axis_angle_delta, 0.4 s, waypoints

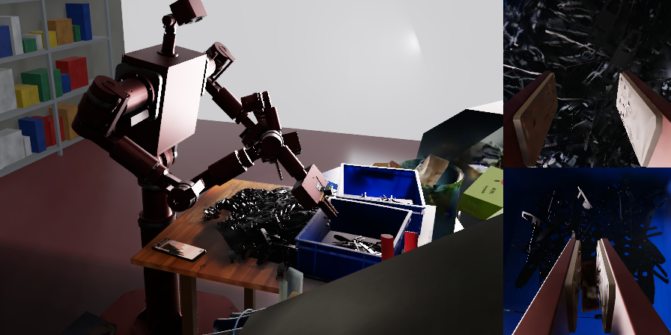R 621 -153 167, 64 10 -76, 1 -99 -12, 8. L 398 127 159, 37 -32 -87, -85 -49 -18, 35. Camera 923 -1679 872, -32 88 -34, 94 34 0

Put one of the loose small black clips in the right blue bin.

right position: 5.2 -0.6 -7.2; rotation: 0.24 -0.24 -0.94 2.2; gripper: 0.0
left position: -7.1 -4.5 -2.1; rotation: 0.23 -0.06 -0.97 25.5; gripper: 3.4
